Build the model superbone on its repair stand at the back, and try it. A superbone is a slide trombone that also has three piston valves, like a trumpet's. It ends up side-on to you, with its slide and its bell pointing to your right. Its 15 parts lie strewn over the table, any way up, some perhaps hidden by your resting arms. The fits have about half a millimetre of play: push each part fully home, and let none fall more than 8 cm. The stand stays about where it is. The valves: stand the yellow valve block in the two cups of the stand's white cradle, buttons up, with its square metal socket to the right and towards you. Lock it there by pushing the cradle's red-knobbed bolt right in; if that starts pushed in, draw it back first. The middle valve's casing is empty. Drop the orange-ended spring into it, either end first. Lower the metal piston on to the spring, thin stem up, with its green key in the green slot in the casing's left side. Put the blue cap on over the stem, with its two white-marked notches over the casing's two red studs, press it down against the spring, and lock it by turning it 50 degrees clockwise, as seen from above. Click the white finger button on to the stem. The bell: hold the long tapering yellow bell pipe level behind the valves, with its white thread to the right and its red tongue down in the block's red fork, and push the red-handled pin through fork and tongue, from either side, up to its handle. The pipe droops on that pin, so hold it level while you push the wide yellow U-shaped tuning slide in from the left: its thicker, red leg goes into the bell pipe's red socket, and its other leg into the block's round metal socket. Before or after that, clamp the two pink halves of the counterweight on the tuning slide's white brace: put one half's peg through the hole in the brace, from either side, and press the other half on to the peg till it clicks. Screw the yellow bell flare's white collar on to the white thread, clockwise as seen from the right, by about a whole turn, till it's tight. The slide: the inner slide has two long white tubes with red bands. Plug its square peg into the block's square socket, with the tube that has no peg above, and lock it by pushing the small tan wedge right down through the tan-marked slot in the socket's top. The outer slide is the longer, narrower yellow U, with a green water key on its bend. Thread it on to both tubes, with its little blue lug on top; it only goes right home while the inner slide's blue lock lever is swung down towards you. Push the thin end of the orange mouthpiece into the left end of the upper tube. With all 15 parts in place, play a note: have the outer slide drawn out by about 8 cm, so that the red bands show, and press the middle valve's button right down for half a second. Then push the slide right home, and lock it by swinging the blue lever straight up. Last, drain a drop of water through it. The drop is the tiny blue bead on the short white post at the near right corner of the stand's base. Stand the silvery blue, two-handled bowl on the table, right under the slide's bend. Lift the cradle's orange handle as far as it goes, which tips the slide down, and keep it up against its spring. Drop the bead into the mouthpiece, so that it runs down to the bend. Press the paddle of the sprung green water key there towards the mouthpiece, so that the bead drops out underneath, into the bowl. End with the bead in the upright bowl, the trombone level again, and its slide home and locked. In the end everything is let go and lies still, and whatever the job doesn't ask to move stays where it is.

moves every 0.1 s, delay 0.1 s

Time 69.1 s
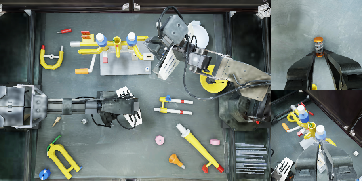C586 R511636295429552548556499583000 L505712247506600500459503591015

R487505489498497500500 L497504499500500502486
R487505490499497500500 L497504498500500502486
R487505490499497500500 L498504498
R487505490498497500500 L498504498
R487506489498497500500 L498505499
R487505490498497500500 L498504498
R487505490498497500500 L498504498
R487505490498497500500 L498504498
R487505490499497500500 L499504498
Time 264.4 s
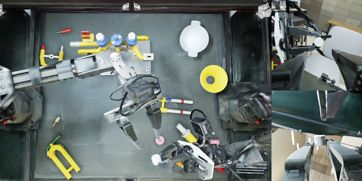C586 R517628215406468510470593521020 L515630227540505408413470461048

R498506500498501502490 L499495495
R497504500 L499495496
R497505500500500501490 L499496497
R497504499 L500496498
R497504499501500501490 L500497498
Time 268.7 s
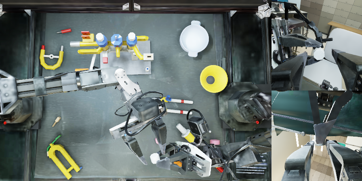C586 R516629215407465511467593517021 L519630217541502409413472460048

L500501500500499500460
L500502500500500500465
L499501500500500500480
L499501500500500500480
L499501500500500500480
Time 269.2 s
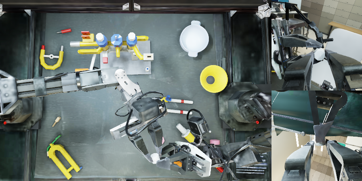C586 R516629215407465511467593517021 L519630217541502409413472460021

hold
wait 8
R499501499500500499490
R498503499
R498503500500500499514
R498502500500500499514
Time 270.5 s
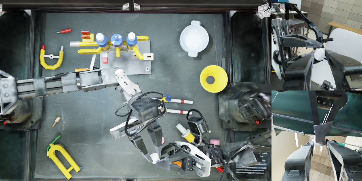C586 R516629215407466511468593517022 L519631217541502409413472460020

R499500500500500500512
hold
hold
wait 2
R509504499
R519508497
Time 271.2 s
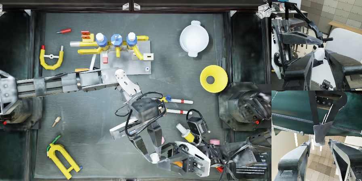C586 R516630215407466511468593518033 L519631217541502409413472460020

R527511498
R531510498500500500500
R529509511501504499500
R526509521501507499500
R519510532502509498500 L498500509503497503490
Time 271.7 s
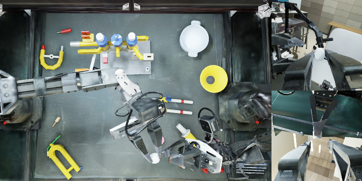C586 R526634218407466514469593520033 L519631217541502409413471460020

R514511537502511498500 L495500519507495506490
R510511537502511498500 L494501524508494507490
R506511541502512498500 L494504530509493508490
R502512541502511497500 L493506530509492509490
R501512543502512497500 L493505531510492509490
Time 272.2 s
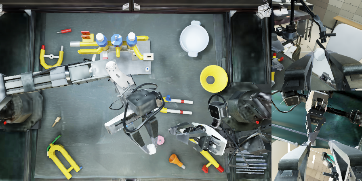C586 R530638235410468529476593528033 L515630226547516413420467450020

R497512542502511497500 L493505531510491509490
R494512540502510498500 L493506532510491509490
R492514540501510497500 L493505532510492509490
R490514539501510497500 L493506533510492510490
R488513539501510496500 L493504534511491509490
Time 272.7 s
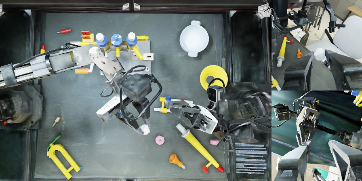C586 R527643253415470544485593535033 L511633239553535423433462437020

R488511535501509497500 L494500532511492507490
R485509533500508498500 L493501536512491509490
R483508531499508499500 L491502541514490511490
R488506521499505499500 L494501531510493507490
R489503516499504500500 L494501533511492507490
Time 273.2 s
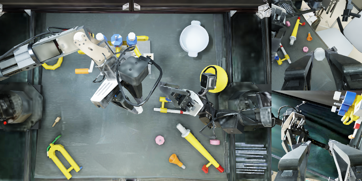C586 R521647267421473554494592538033 L506633253555554437447464423020

R488503514499503500500 L493501536512491510490
R491502511 L494500530509493507490
R492502510499502500500 L494501533510492508490
R491501508499502501500 L493503538512490510490
R493501505 L495503531510492507490
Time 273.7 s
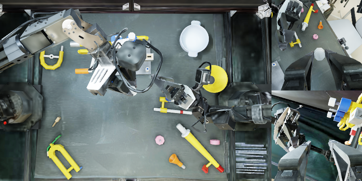C586 R517649271422473557496592538033 L501632265553570452461469413020

R494499504 L495505534510492509490
R494499505499501501500 L493506539512490511490
R496498504 L496506532509492509490
R496499503 L495506534510492509490
R496500502 L494507539511491512490
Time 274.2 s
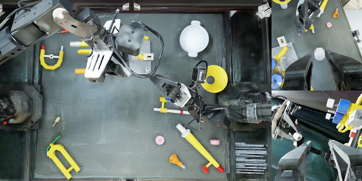C586 R515649273423473558497592538033 L497632277548581467474477406020

R497499502 L496506533509492509490
R498498502 L494507535510491510490
L493507540512490511490
R499498500 L495507532509492509490
R499498500 L494506533509492509490
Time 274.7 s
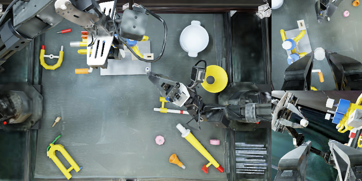C586 R515649273423473558497592539033 L492632289538591484488488401020

R499498500 L494505534509491510490
L495505530508492508490
L495506528507493507490
R500498501 L496506526507493507490
L496506523506494506490
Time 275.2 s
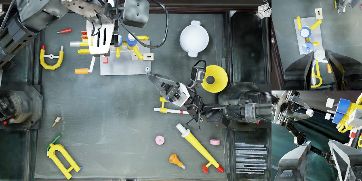C586 R515649273423473558497592538033 L489632299529596497498498400020

L498509518505495504490
L499511515503496503490
L499510512502497503490
L499512509501498502490
L500515508501498502490
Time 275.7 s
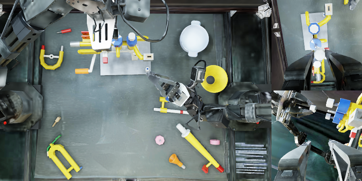C586 R515649273423473558496593538033 L487633303525597503502502400020

L500512506
L499508505
L498506505
L498505505
L498505505
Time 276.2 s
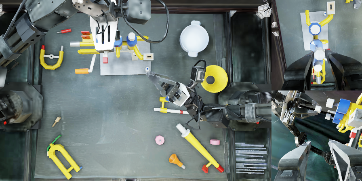C586 R515649273423473558496593538033 L488637304524597503503502400020

L498503505
L498502505
L499502505
L499501505
L498502505
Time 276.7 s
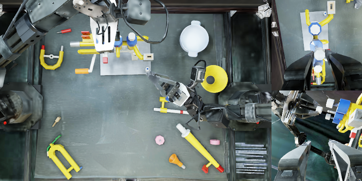C586 R515649273423473558496593538033 L488638304524597503503502400020

L498502505
L499501505
L499501505
L498501505
L498501505
L499500505
L499500505
L498501505
L498501505
L498501505
L499501505
L499500505
L499501504
L499500504
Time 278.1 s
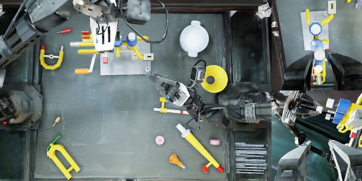C586 R515649273423473558496593538033 L487638304523597503503503400020

L499500504
L499500504
L499501504
L499501504
L499500504
L499501504
L499500504
L499500504
L499500504
L499501504
L499501504
L499500503
L499500503
L499500503
L499498503
L499495502
L500493501
L501493503
L501496503
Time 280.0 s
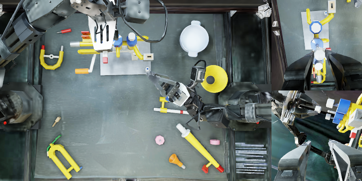C586 R515649273423473558496593538033 L487635304524597504503503400020

L502500502500499500490
L501501503
L502502503
L502502503
L502502503
L502502503
L502502503
L502502502
L502502502
L502502503
L502502503
L502503503
L501502503
L502502502
L502502503
L501502503
L502502502
L501502503
L502503503
L502502503
L501502503
L502503503
L502502503
L502502503
L502502503
L502502502
L502503502
L502502503
L502502502
L502502503
L502502502
L502503503
L501502503
L502502503
L502507504
L502511503
L501511503
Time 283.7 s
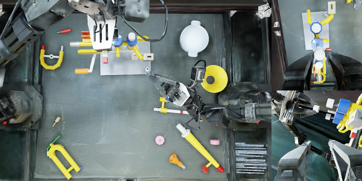C586 R515649273423473558496593538033 L487635305524597504503503400020

L500508503501498500490
L499508503
L499507503
L500508502
L500507502
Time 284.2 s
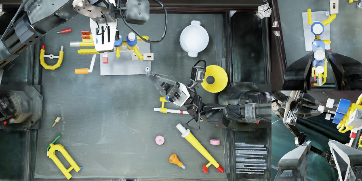C586 R515649273423473558496593538033 L487639305524597505504504400020

L500507502
L500506502
L499503502
L499502501
hold
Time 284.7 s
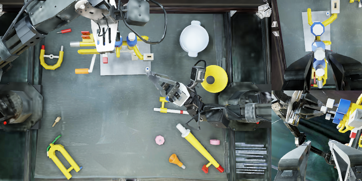C586 R515649273423473558496593538033 L487641305524597505504504400020

L499501502
L500501502
L500501502
L499501502
hold
hold
L500501502
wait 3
L499501501
L499502500
L499504500
L500506499
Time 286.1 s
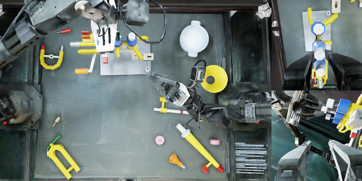C586 R515649273423473558496593538033 L487642305524597505504504400020

L499507500
L500507500
L500507500
L500507500
L499507500
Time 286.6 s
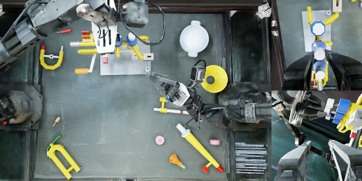C586 R515649273423473558496593538033 L487644305525597505505504400020

L500509500
L500509500
L500510500
L500509500
L500511500
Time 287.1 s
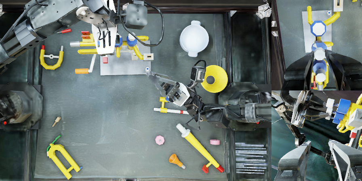C586 R515649273423473558496593538033 L487647305525597506505505400020

L500513500
L499513500
L499513500
L500514500
L500514500
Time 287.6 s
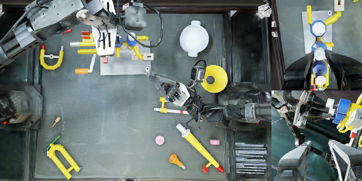C586 R515649273423473558496593538033 L487648305526596506505505400020

L499516500498500503490
L499514500498500503490
L500513500499500503490
L500513499499501503490
L500512499498501503490
